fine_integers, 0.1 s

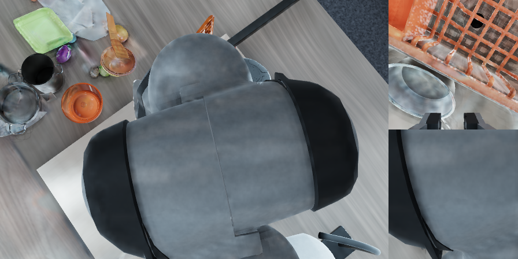R 223 -140 118, -10 24 -97, -71 -69 -10, 21. Camera 130 -9 1122, 14 -11 -98, -60 -80 0
22267,-13958,11809,-27218,11314,2697,2139

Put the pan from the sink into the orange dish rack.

22729,-14330,10809,-27136,11312,2675,2237
